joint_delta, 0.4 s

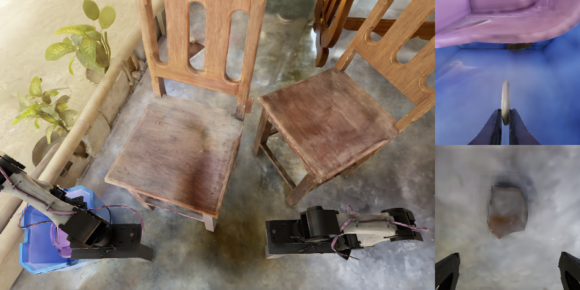R joints -89 193 89 13 1 -53, 1 -575 87, -1 3 -100, -60 -80 -1, 80. L joints 59 163 64 2 2 -45, 142 536 229, -3 -11 -99, 97 24 -6, 6. Camera -134 -44 1367, 47 -1 -88, -2 -100 0

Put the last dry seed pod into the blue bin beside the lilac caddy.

R501511513497501506501 L504635606525514511495
